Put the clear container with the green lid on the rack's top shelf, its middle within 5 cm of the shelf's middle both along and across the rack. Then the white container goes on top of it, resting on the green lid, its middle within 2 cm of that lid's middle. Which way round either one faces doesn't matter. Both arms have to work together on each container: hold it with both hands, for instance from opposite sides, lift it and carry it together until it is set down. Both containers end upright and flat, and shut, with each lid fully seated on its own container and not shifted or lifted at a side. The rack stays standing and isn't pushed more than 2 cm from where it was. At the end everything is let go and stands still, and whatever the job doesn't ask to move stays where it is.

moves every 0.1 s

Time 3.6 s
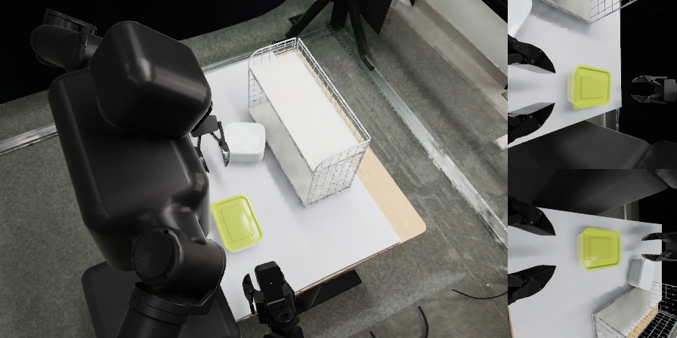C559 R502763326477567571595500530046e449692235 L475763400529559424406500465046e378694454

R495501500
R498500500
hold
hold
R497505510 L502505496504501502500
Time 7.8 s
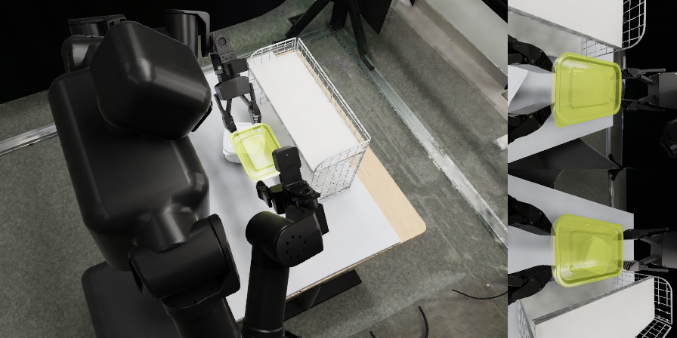C559 R511735378472568568593502536047e496724271 L497735412528568432408499461046e396703460

R504456532502498498500 L508458521
R509467532502498498500 L512468522
R513477532502498499500 L517478522
R513484529 L517484519
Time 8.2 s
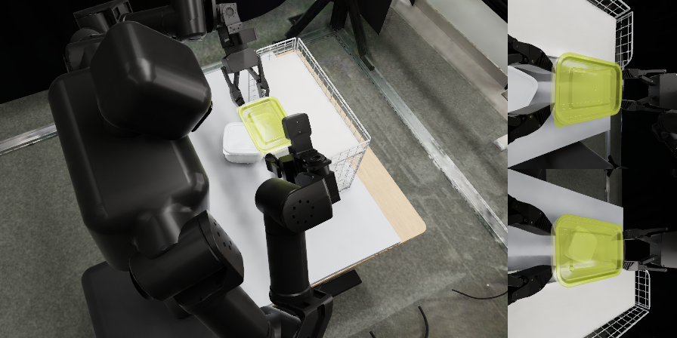C559 R516724388473568568593500536047e511721284 L502724422529568433408500461046e402700465

R516488528 L519488518
R519491528 L522491518499501499500
R520492528 L523493518
R520495529 L523495518
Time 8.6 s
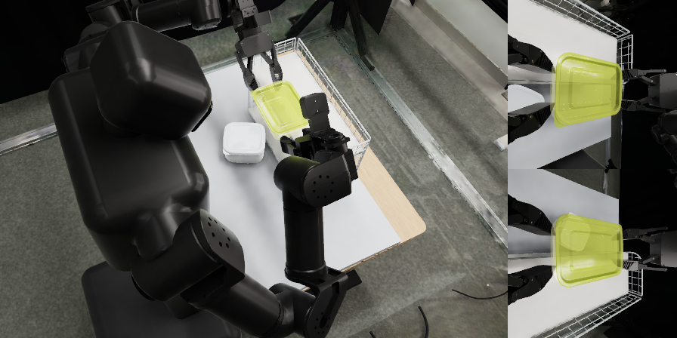C559 R525721398473568568593501537047e518718295 L511721432529568433408501460046e410698469

R521497529501497500500 L524497519
R521498527 L524498517
R519502525 L523502515498501500500
R516506523 L520506513
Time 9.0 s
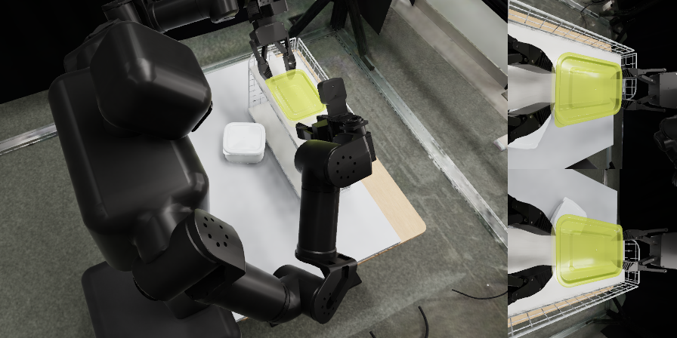C559 R536721409471567568592500538047e522715303 L522722443529568433408500460046e421698470

R513507519 L517507509e515498502
R506503512e506493506 L510504502e507495503
R501505509e505495501 L505506499
R501508508 L504509498
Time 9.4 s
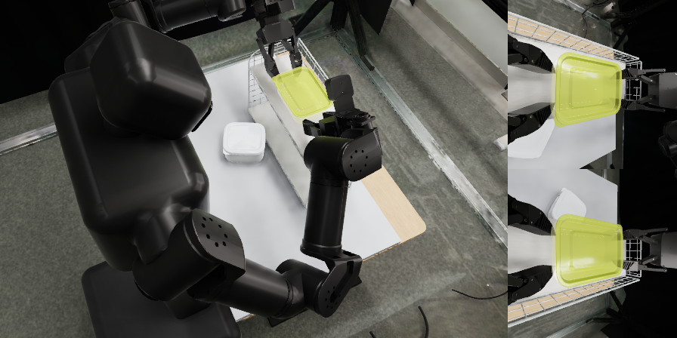C559 R540724413471567568592500538047e523713305 L526724447529568433408500460046e424697471

R501510507 L505510497
R500507506 L504508496
R499506506 L503506496
R498505505 L502506495e499498501
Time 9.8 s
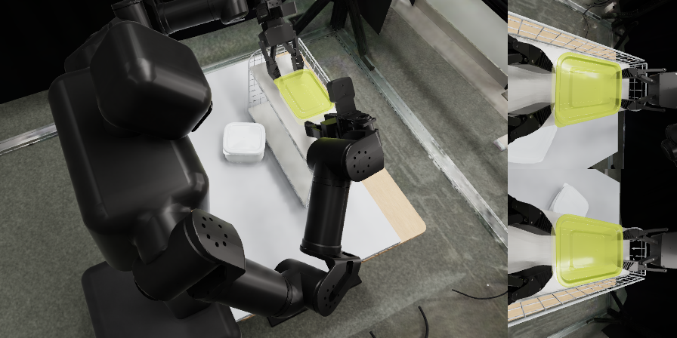C559 R542728415471568568592500538047e523713306 L527728449530568433408500460046e426698470

R497506504 L501507494e498497502
R496506504e502498497 L500507494
R496505503e504497496 L500505494
R496503502 L500503492
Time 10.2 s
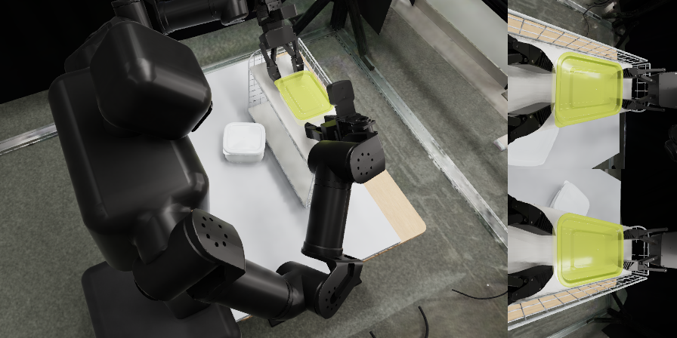C559 R542730415472567568592500538047e523713304 L527730449529568433408500460046e426697471

R496501502 L500502492
R496499502 L500501493
R496499502 L501500493
R496499502 L501500493
R496499502 L501500493
R496499502 L501500493
R496499502 L501500493
R499498496 L498499500
R502497489 L495498506
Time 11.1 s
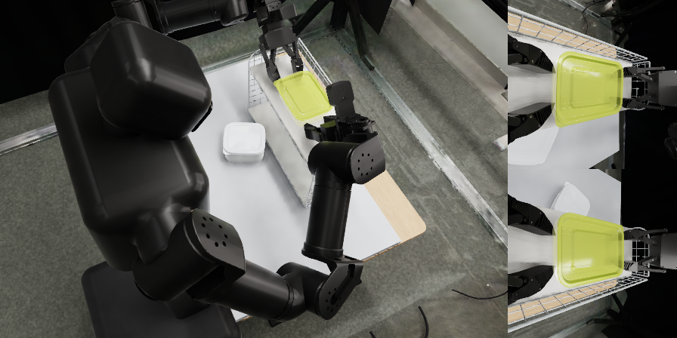C559 R541730415471567568592500539047e523713304 L527730449529568432408500461046e426697471

R501489481 L489488512498499499500
R499482476 L483478516498497498500
R487483477502501500500 L477476507496497497500
R476489478 L473479496493497496500
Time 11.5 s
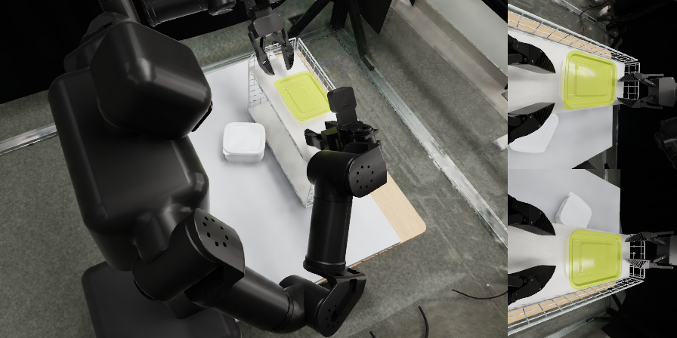C559 R539724405472567569592500538047e523713296 L519722452533562429409500458046e416692472

R471493479502501502500 L472483492492496496500
R470495483502501501500 L471487489492496497500
R467499486502501501500 L470491485492497497500e459482495
R471500489 L476495487494497497500e467492492
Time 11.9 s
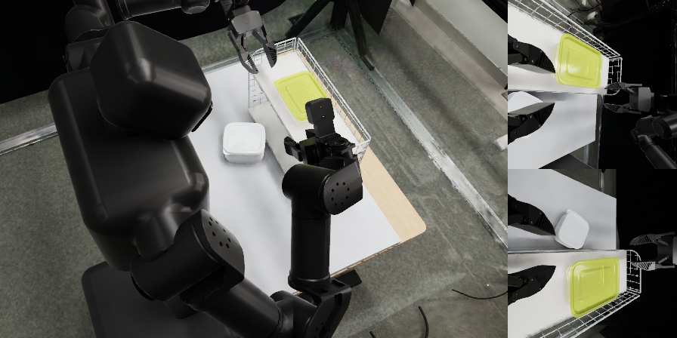C559 R526723399471564571593500537047e517718290 L508716448541552425412500453046e400687471

R473503490502501501500 L472501491495498498500
R472506490 L467503491494498497500
R467509489502501501500 L464506492494498497500
R479505493 L478503495496499498500
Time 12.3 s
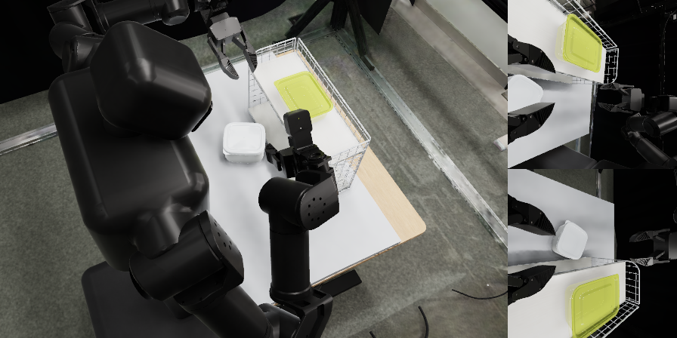C559 R515725395472562573593500536047e509722285 L496717445544544422413500451046e388693462

R486508496 L482510502
R490511499500501500500 L477517506500502499500
R486514499 L473523509499502500500
R489509499 L483515507
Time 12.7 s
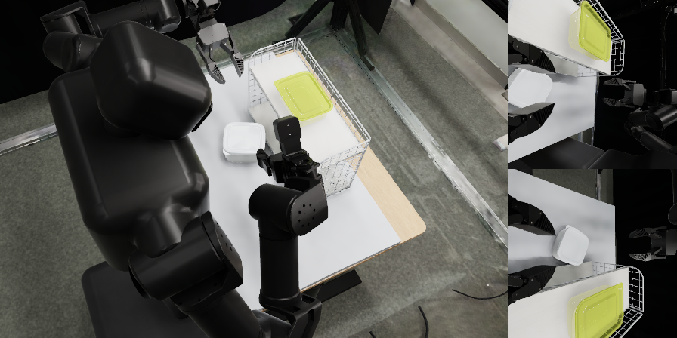C559 R511728394473562574594500535047e505724283 L488723447542544420411500454046e384696458

R493513500500501500500 L488518508501501501500
R496519502 L486525511503503501500
R494524502 L484531512502503502500e501494505
R497517501 L490520508e501490507
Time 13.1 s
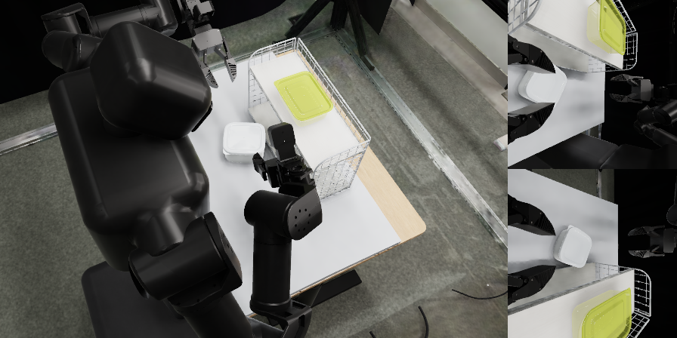C559 R509735395473562574594500534047e499726281 L482733451538547420410501457046e384696458

R498520502500501501500 L493523508502503502500
R499526505 L494530510504504502500
R498532504500502501500 L494535512504504502500
R498521503 L497522508502503501500
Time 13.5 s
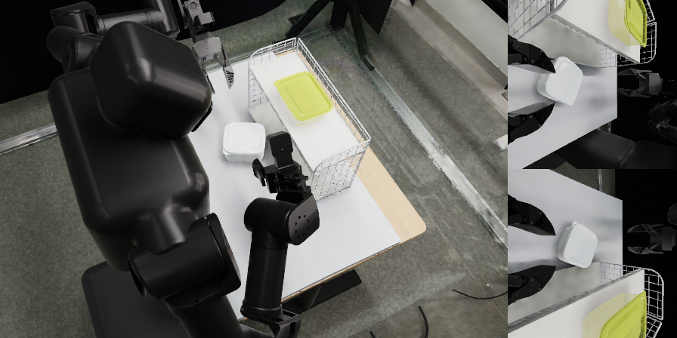C559 R509745397475561575595499532047e494728278 L479745455533551421408500462046e388696461

R498523503 L500522508502503502500e513495511
R501526505 L501527509504504501500e516496512
R500528503500501502500 L499528509504503502500
R500522503 L500522507503502502500
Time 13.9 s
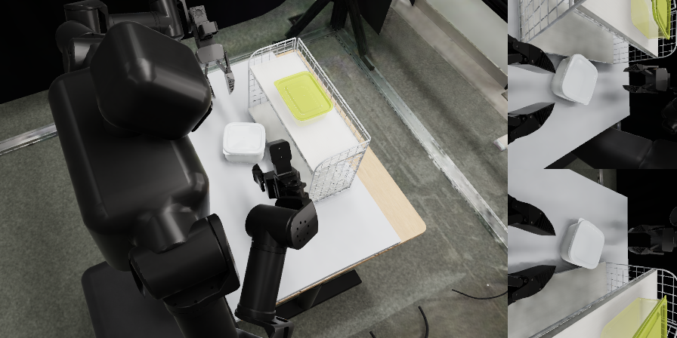C559 R509753398475561575595500532047e491728277 L479754458528556422406500466046e393696464

R500513502 L502511504
R500511502 L502510502500501500500
R500511503 L502511503501501500500e509500504
R499512502500501501500 L502511502501501500500e508498505
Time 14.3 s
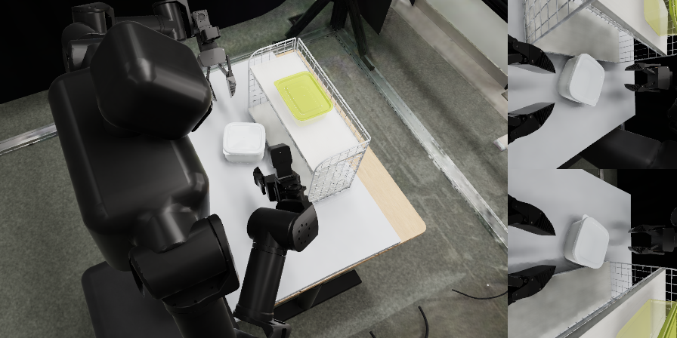C559 R510759399475560576595500531047e489729278 L479760460526558423405500468046e397698464

R499509502 L500508503
R499508501 L501507502501501500500
R499507502 L502507501
R499507502 L502507501501501500500
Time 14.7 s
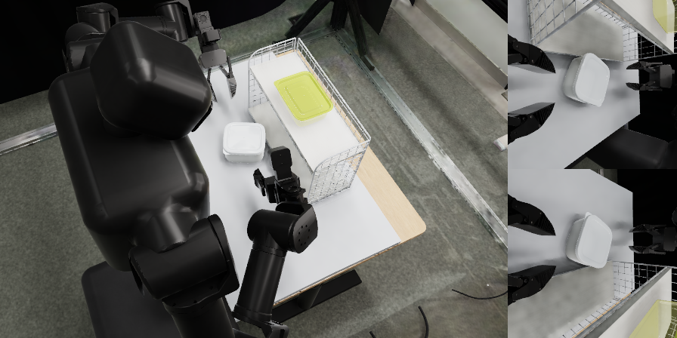C559 R510762400475560576595500531047e488729278 L479763461525559423405500469046e399698465

R499507502501500500500 L502507501e507499504
R499505501 L502504501e505496505
R499502500 L500502501
hold
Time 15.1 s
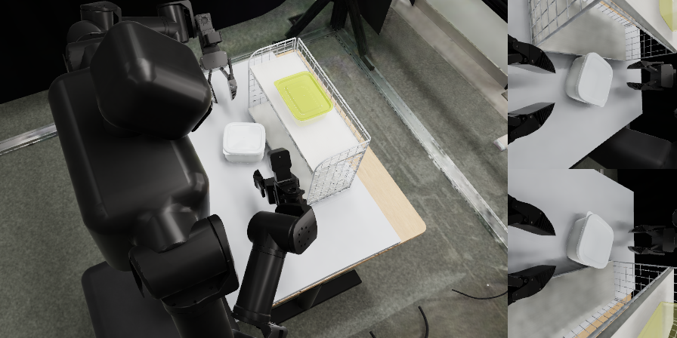C559 R510764400476560576595500531047e488729278 L480764462524560423405500470046e401699465

hold
hold
Le499512492
Le500524483
L502499499e501529478
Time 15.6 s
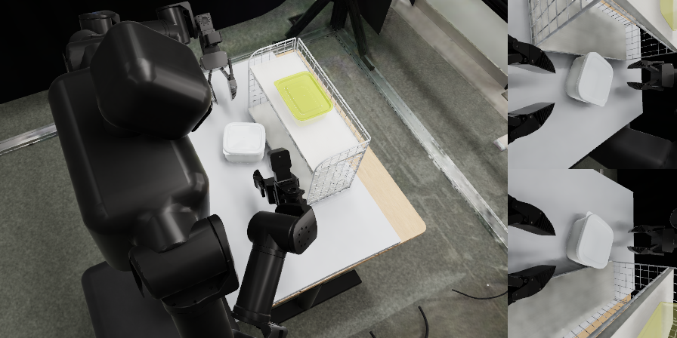C559 R509764400475560576595500531047e488729278 L479764461524560423404500471046e401702463

L501498500e505530477
Le506528478
hold
L497501502
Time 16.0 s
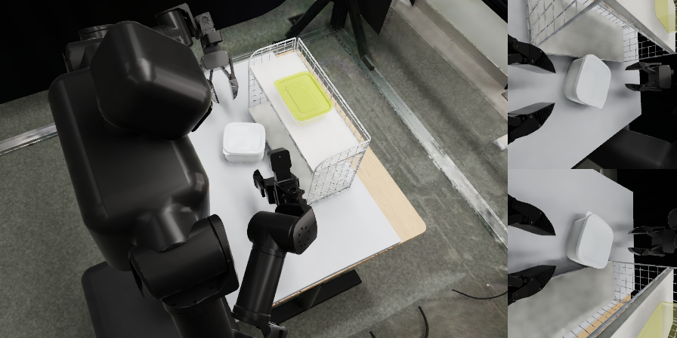C559 R509764400475560576595500531047e488729278 L481764461525559423405502470046e402709458

L496502501
L497502500
hold
hold
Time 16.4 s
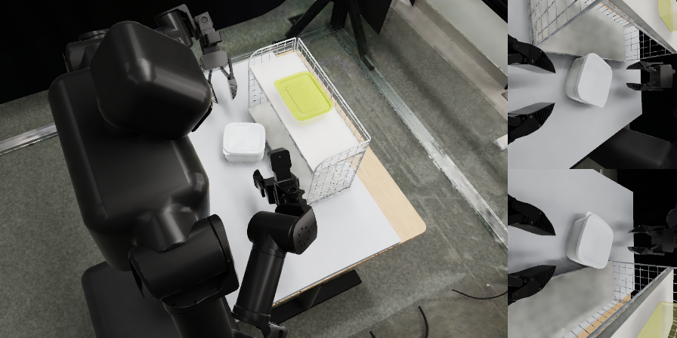C559 R509764400475560576595500531047e488729278 L480764462525559423405501470046e402711456

hold
hold
hold
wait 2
R496508509501500501500 L502507490499500500500
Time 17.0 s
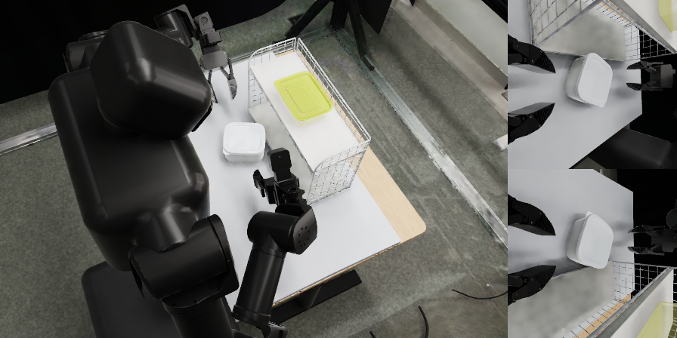C559 R509764400475560576595500531047e488729278 L480764462524560423405500470046e402712456

R493514518503499501500 L504514480497499499500
R490519524 L505520472e493499498
R491521526 L506522470e493495502
R493513517 L500514481
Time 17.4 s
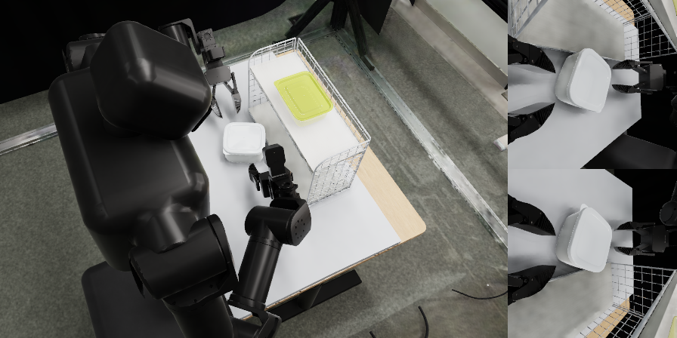C559 R506771410474557578595501531047e486732285 L483771452527557422405501468046e401712454

R495511514 L501511484
R496513518 L505513483
R492510517 L506512481e499498502
R494507512e507500508 L505507484e499495505
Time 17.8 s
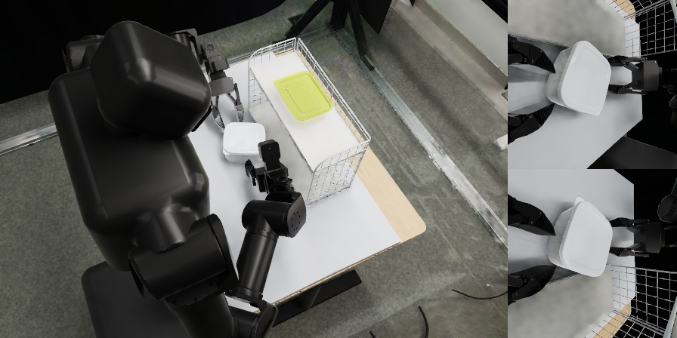C559 R503775416474557578595501531047e486733290 L485775445526557422405501468046e401713454

R495503510e509499505 L502503490
R496501508 L504501491
R496499504 L501500493
R495495503 L499498494
